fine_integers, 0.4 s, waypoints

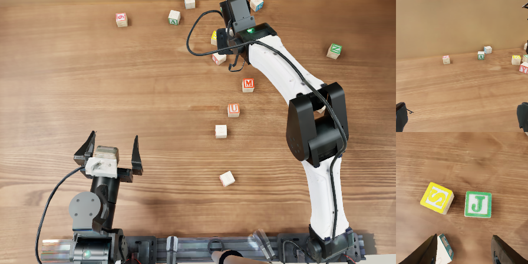R 565 -57 75, 57 5 -82, 9 -100 0, 45. L 243 232 181, 99 -11 -8, -12 -99 -7, 94. Camera 21 46 902, 31 0 -95, -2 -100 0
56487,-5717,7539,-29700,-1302,-9304,4454,24349,23155,18130,22777,-2096,21164,9440

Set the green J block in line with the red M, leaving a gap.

57469,-7002,7812,-29772,-294,-9840,4396,24348,23149,18150,22756,-2099,21182,9440
